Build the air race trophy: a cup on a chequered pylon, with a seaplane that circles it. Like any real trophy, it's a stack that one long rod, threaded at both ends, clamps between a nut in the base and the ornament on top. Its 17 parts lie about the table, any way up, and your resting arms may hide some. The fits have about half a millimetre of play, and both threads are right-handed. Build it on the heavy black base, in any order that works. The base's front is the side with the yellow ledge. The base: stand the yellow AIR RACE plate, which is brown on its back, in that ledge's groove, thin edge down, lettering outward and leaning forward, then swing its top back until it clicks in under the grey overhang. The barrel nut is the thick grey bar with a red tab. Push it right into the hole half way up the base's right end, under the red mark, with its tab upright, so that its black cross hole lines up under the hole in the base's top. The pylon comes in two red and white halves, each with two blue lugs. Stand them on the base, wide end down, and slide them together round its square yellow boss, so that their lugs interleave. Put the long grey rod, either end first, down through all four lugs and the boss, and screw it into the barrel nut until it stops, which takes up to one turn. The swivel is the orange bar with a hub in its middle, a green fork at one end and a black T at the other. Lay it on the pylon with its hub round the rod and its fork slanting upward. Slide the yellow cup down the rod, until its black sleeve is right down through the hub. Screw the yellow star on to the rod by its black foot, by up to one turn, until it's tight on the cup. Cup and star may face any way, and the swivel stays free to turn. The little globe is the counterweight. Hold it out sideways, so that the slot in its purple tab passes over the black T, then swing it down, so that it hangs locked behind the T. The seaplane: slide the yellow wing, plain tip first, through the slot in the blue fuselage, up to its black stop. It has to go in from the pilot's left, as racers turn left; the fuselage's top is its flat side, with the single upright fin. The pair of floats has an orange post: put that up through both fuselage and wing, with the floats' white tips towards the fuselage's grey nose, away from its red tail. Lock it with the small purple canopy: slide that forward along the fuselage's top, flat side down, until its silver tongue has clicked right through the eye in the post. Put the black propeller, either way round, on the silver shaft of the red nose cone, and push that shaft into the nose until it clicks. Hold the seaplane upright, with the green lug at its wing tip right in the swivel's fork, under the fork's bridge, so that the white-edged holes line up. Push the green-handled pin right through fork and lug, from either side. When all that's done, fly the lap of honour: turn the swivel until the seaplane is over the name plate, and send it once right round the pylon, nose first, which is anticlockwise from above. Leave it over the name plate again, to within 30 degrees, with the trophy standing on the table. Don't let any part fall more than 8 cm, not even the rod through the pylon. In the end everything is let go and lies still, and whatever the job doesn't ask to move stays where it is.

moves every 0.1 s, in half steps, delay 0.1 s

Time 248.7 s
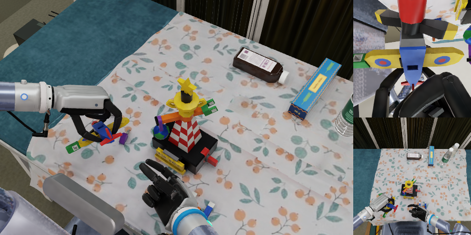C555 R489664335446454570516577562046e545619228 L464668352543549424588494547023e374588373

R581494477529482449500 L550506421536550507490
R585502477526480449500 L566506408533552502490
R581500477526478449500 L566504408533552502490
R584502478524480446500 L566506408535550498490
R582502479524480446500 L565506406533550495490
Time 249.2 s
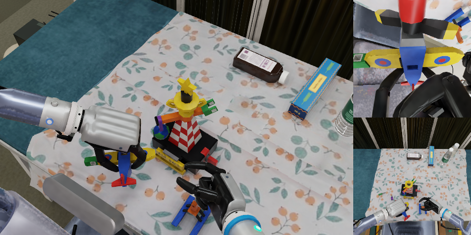C555 R509664330417472548532547582046e550604225 L479670332508576435599489500023e396588378

R584500478524482446500 L573514418528552496490
R584500478523484444500 L581520434528552496490
R585498479521484445500 L595530466520550501490
R587498478518486445500 L601538483510548508490
R585498477517486443500 L581544506509536503490
